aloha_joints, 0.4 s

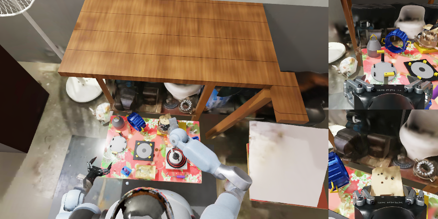R joints -21 60 -34 91 77 -37 41, 583 -44 149, 60 22 -77, 33 -94 -1, 78. L joints 111 -68 -50 -115 -21 10 21, 307 326 156, 80 -21 -56, -25 -97 2, 103. Camera 75 -31 1362, 45 1 -89, 6 -100 2
[1.943, -1.179, -0.874, -2.014, -0.366, 0.176, 0.364, 1.00, -0.369, 1.046, -0.586, 1.580, 1.345, -0.639, 0.724, 0.76]

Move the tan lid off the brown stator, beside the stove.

[1.943, -1.179, -0.874, -2.014, -0.366, 0.176, 0.364, 1.00, -0.418, 0.747, -0.608, 1.905, 1.503, -0.540, 0.847, 0.37]
